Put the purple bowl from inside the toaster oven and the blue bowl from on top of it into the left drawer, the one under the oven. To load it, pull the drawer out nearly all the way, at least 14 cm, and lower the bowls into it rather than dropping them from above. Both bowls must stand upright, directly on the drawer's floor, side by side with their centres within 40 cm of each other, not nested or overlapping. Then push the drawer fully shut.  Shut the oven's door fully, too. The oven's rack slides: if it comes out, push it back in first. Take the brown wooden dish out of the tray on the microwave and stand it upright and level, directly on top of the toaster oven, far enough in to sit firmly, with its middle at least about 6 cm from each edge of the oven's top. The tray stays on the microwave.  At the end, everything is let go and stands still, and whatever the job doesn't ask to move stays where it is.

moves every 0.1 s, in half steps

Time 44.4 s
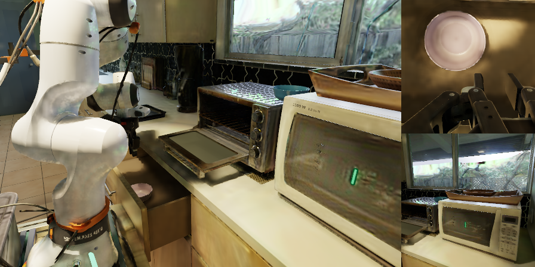C519 R426614511503600501442501582030e432477417

R514340471489452498500
R525342469489448498500
R552356460491448496500
R575370451492448497500
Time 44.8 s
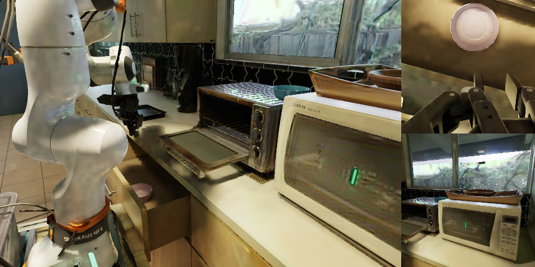C519 R431591507508600498425507566030e428471401

R582402448494456498500
R582428448494464498500
R575448448496470499500
R554466459494476501500
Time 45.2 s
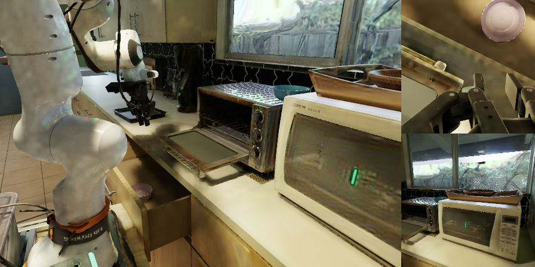C519 R444579500511599499415510552030e426469390

R554466459494476501500
R558464459496476499500
R569458457497474498500
R559464465497478498500
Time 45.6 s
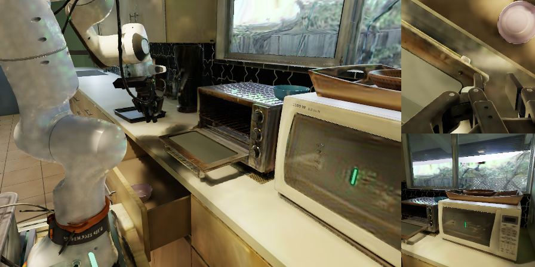C519 R452574495512599499411512544030e425469384

R563460462495476497500
R567458460496474495500
R575456458494472494500
R563462462496476495500
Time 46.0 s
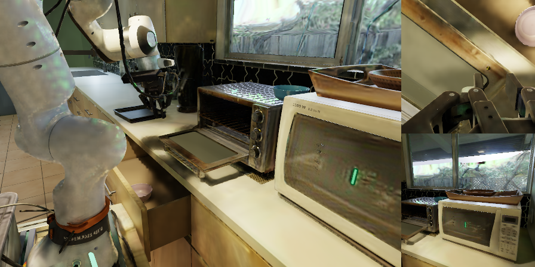C519 R462568490515599500407514535030e424469378

R564462461496476495500
R567460460496476495500
R576456457494474494500
R565462464496478495500
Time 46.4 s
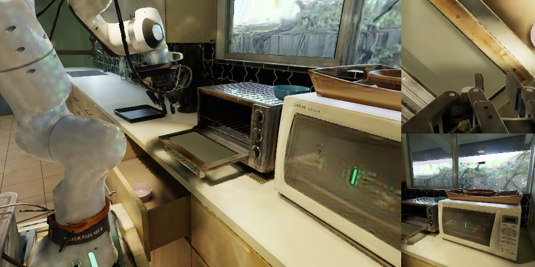C519 R472562484517599501405516526030e423470372

R565460464496476495500
R567458463494474494500
R575454458494472494500
R564462465494478494500
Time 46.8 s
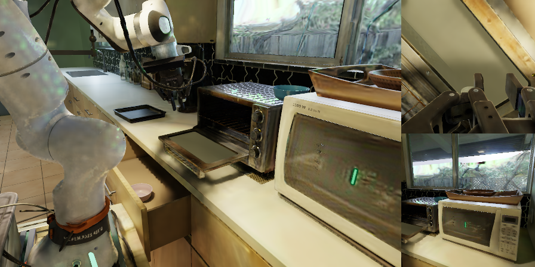C519 R481557479520598502403519517030e423470368

R566458465496478495500
R569456464494476494500
R579450461494472494500e487504491
R567456467494476494500e488502497
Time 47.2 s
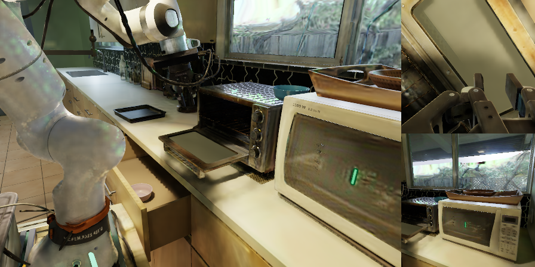C519 R490552473522598504403521507030e422471364

R571454468494476494500
R573452469494476494500
R581446465494474494500
R569454471494478494500
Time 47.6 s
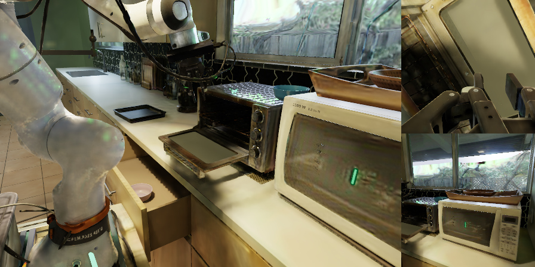C519 R500547468524597507403524498030e421472362

R571452468494478494500
R572450466493476493500
R582446463493474493500
R570452470494478494500
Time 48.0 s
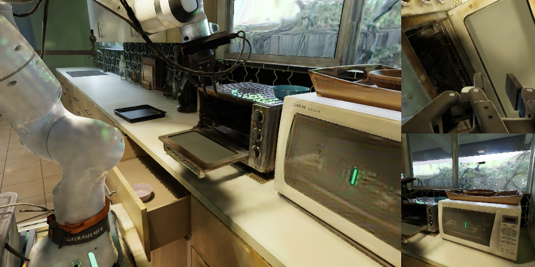C519 R509541463526596509404527489030e422472360

R573452469494478494500
R576450468493476493500
R584446464493474493500
R572454471493478493500
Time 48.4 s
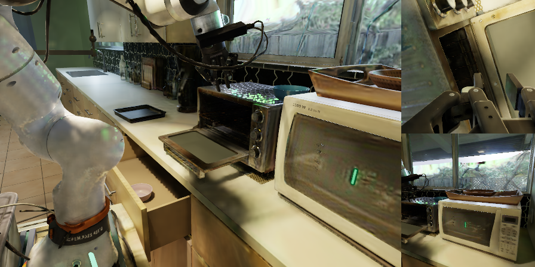C519 R519535458528595511407529480030e423473359

R577456474493478493500
R582458477493476493500
R594456478493474493500
R584462486494478494500
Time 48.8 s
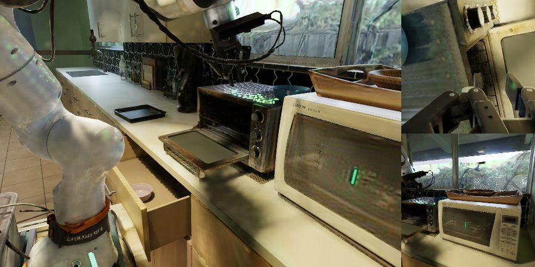C519 R528530452529595514410532471030e425473358

R591468496494478494500
R598472507494476494500
R604474516497474493500
R594478521498476496500
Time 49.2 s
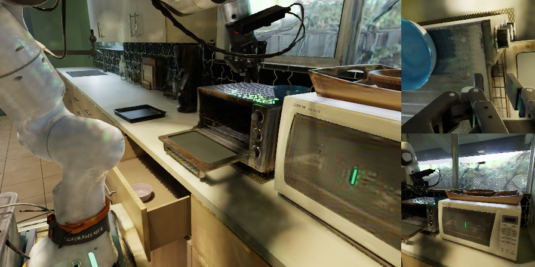C519 R540528449530594515414534462030e428472361

R587482528498480496500
R579484533498482496500
R572486536501482496500
R566488534501484496500
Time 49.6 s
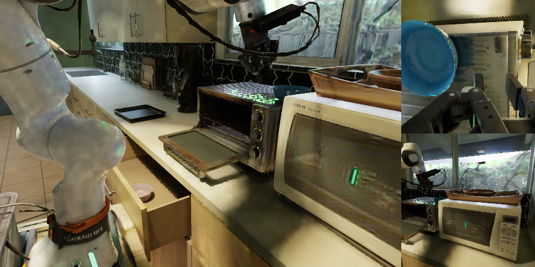C519 R548527450530594517417534457030e433471366

R558488531501486496500
R551486529501488496500
R546486528499488497500
R542486527499490497500
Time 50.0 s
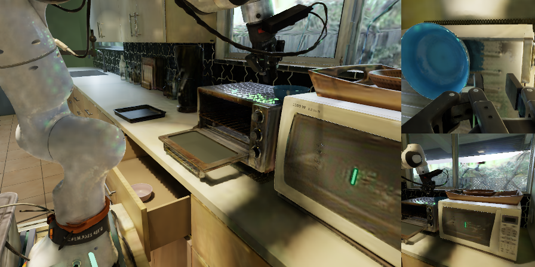C519 R553527450530594518418535454030e435470369

R543486526499490497500
R542488527501490496500
R537488527502490497500
R531488525502492497500
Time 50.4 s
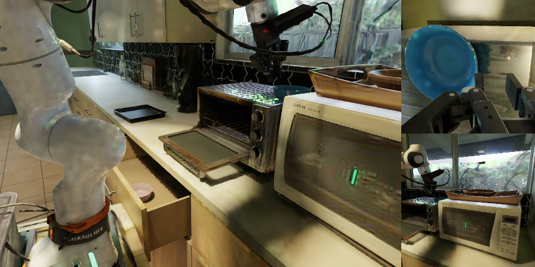C519 R556527451530594518419535452030e437470371

R525488524501494498500
R522488524499494497500
R521488523499494497500
R521488523499494497500
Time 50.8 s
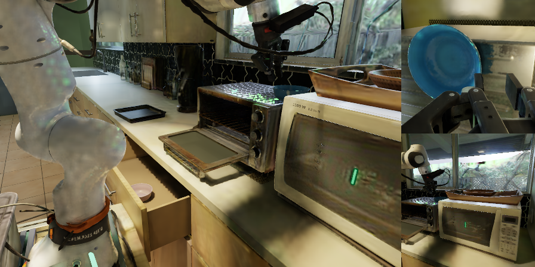C519 R557527452530594519420535452030e437470372

R518490519
R515494514
R508498505
hold
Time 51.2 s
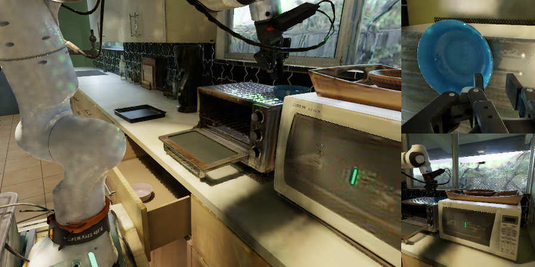C519 R559526454530593519421536450030e439470375

hold
R498500496
R498500496
R497500498
R497500498
R496498499
R496498499
R496498499
R496498499
R503526502
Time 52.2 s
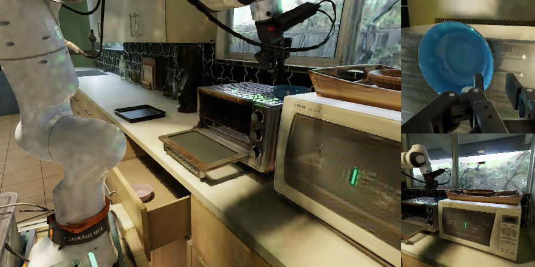C519 R559526454530593519421536450030e439470376

R510552507
R515578510
R521590512
R518572509
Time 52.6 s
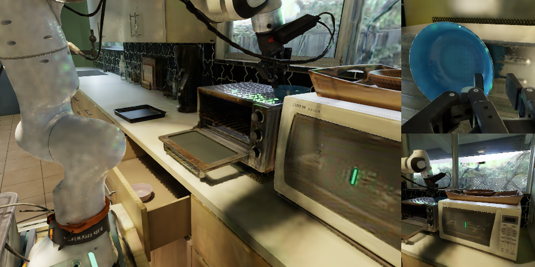C519 R561534455530593520421536451030e440470377

R514546507498500499470
R508522505498500499470
R505510503500500500473
R504508501500500500483
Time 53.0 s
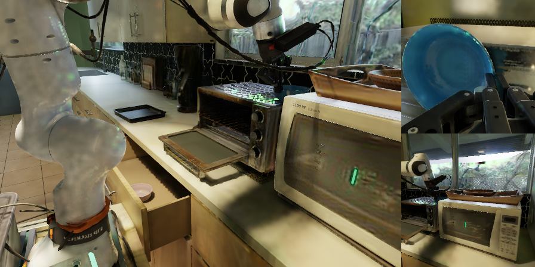C519 R562538456530593520421536451006e440470379

R504508501500498500493
R504508501
R503508502
R501506503
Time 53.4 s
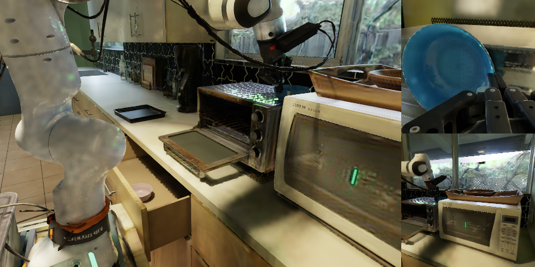C519 R562538455531593520421537450004e441470379

R501506503
R499506502
R499506502
R499506502
R487486501
R477464502
R466444501
R458422499
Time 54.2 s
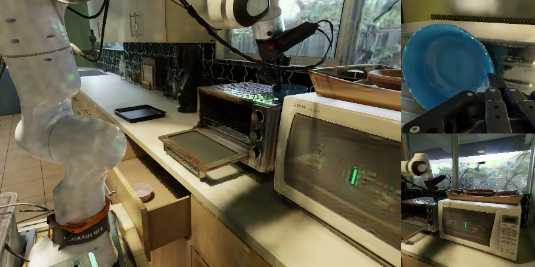C519 R561537457530593520422536449003e440470379

R465426491
R474440485
R484458480498506499497
R489470481497508498497
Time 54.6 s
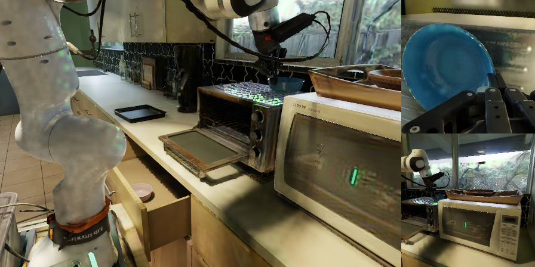C519 R558531458529593522422536448003e439470376

R489474483497508498497
R489474483497506498497
R490474486
R493480488
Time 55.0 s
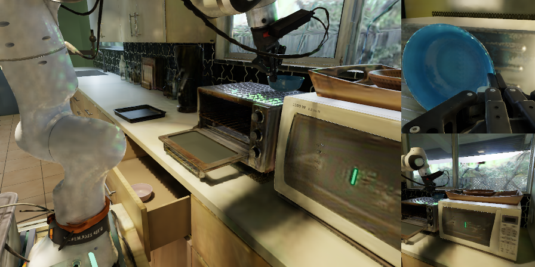C519 R557529457530593520422536450003e438470375

R498488492
R501498496
R504504498
R504506501
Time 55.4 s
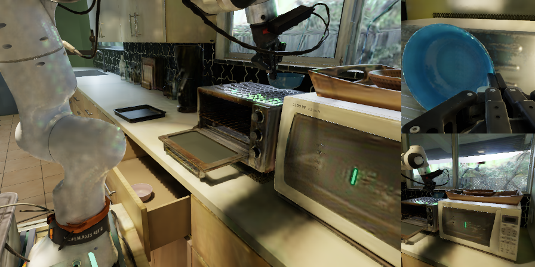C519 R556527456531593520421536450003e438470374

R503506502
R503506502
R503506502
R503506502
R503504502
hold
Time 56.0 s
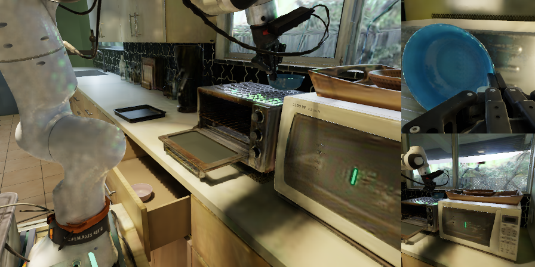C519 R557528456530593519421536450003e438470374

hold
hold
hold
R478498519502506501497
R453498536501512503497
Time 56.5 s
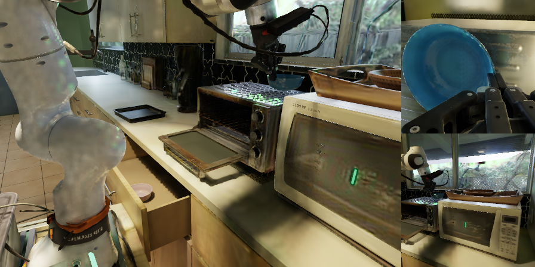C519 R556528457530593519420536451003e438470375

R431500550501518503497
R436502539499514504497
R429504535499516504497
R425502530499518504497
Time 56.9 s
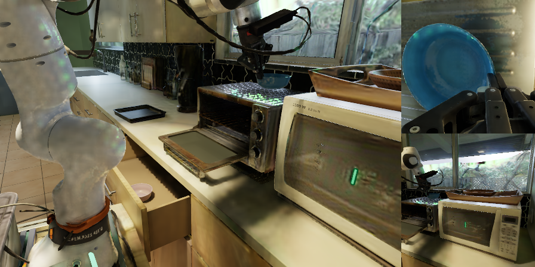C519 R547528466531594516417535457003e436469376

R416500533499520504497
R427500524499516504497
R427500524499516504497
R424500524499518504497
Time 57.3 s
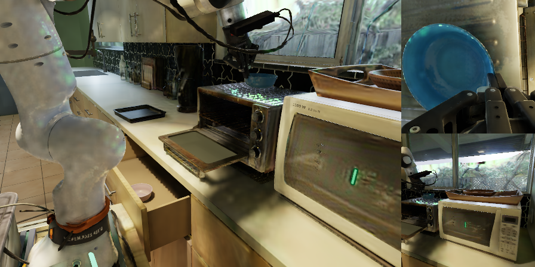C519 R537529473530594514413533464003e434469376

R417500532499520504497
R430500523499516504497
R429500528499516504497
R426500528499518504497
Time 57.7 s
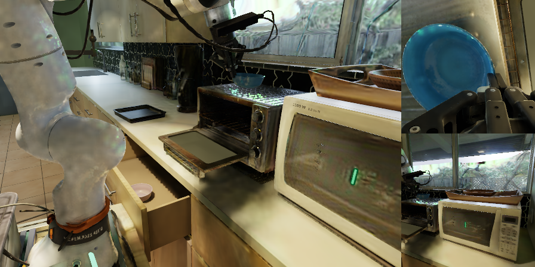C519 R527529479529595511409531472003e433469377

R419500535499520504497
R432500527498516503497
R431500532498516503497
R430500533498518503497
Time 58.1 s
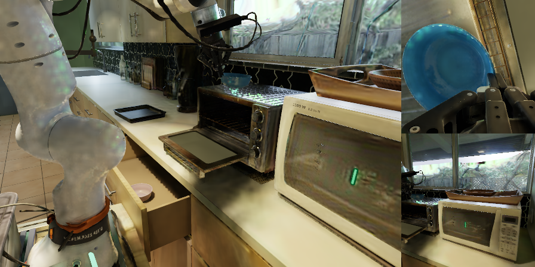C519 R517529485528596509407529479003e432469379

R424500543498520503497
R438498536498516503497
R438496540498518503497
R438496543498520503497
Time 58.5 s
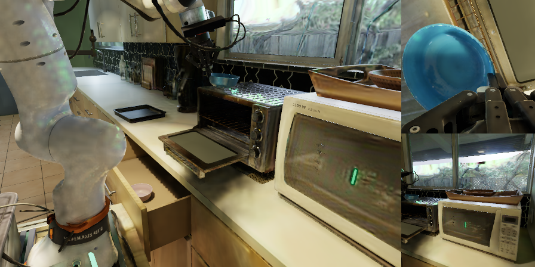C519 R506530491527596507405528487003e431469381

R428496551497522505497
R441494543497516505497
R439494546497516505497
R435494548498518506497
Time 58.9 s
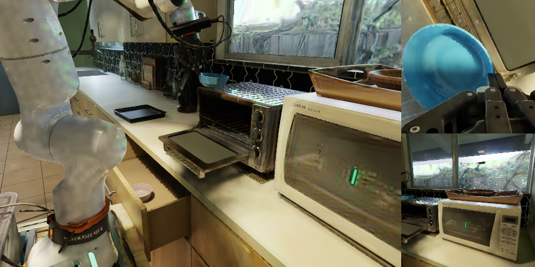C519 R497530498527596504404527495003e431469385

R424496553498520506497
R434496545498516506497
R430496548497518508497
R429496549497520508497
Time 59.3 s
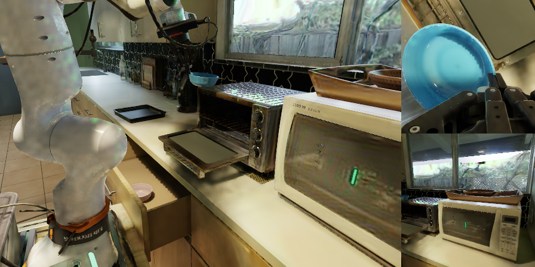C519 R488530504526597502403526503003e431469389

R420496555499522509497
R432496546499516509497
R428498548499518509497
R425498549499520509497
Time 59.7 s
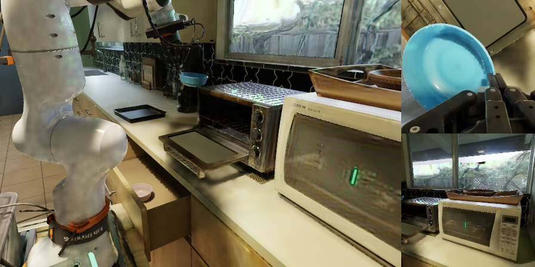C519 R478531511524597500404524512003e432470395

R415500552499522509497
R428500544497518508497
R427504543497518508497
R424508543498522511497
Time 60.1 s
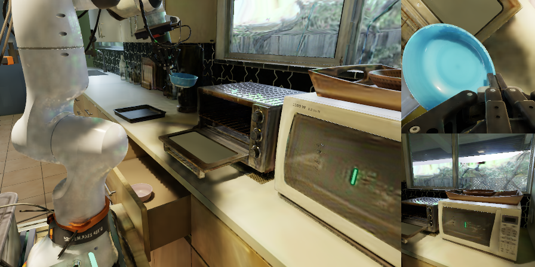C519 R468532518522597498405522521003e432471401

R414512547500524512497
R427510538499520509497
R425516537499522509497
R422520535499524509497
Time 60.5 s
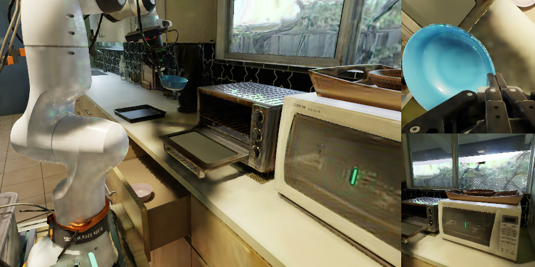C519 R458535524519598497407519531003e432472406

R412526536499526509497
R426520528499522509497
R425524527499522509497
R421530525501526510497
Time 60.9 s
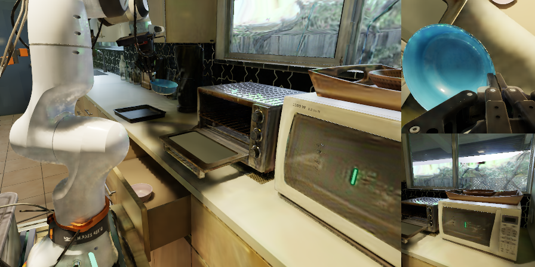C519 R448540528516599496410516541003e431474411

R416536526501528510497
R428530522502522508497
R427536524503522507497
R427542524504526508497
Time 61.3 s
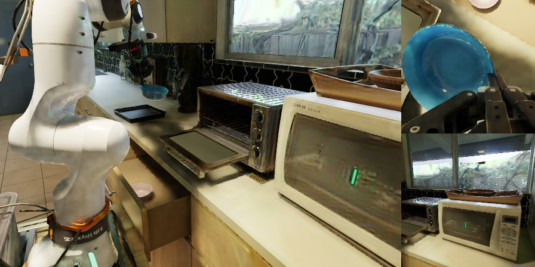C519 R438546531513599494415514552003e431475415

R420552524506528509497
R431544517504524508497
R432550513504524508497
R429552510504526508497
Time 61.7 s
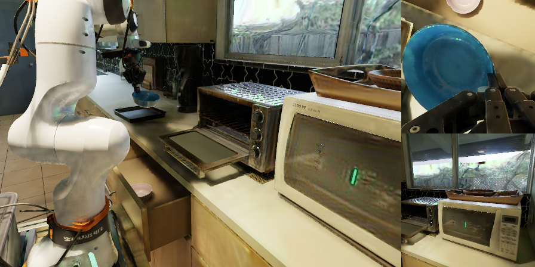C519 R429553534509599495422510562003e430476418

R421560510506528509497
R433550507504522508497
R433552504504524508497
R432556505504526508497
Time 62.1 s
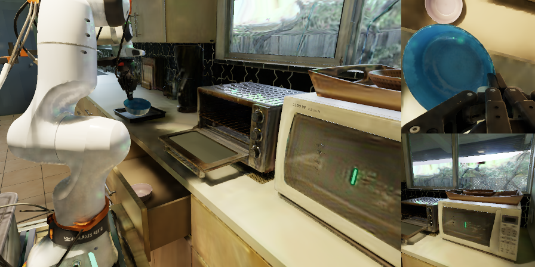C519 R421562536506600496430507571003e429477420

R425562505506528509497
R436552503504522508497
R441560502504520508497
R447566501503520507497
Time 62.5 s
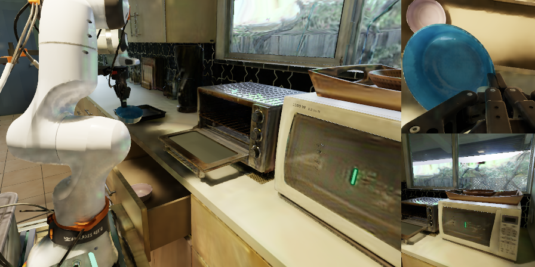C519 R413570538503600498438504578003e428479422

R446576503503520507497
R454562501504516505497
R461570498502512504497
R469576496502510504497
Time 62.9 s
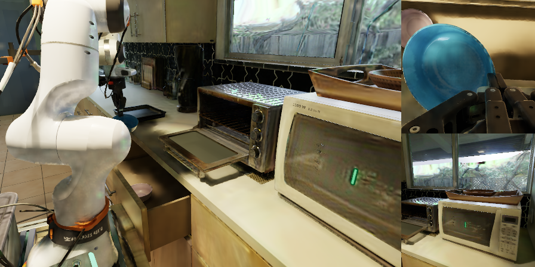C519 R408581538501600499444502583003e427480426

R474586495502508504497
R479570496501506503497
R484574495
R488576497e505516525
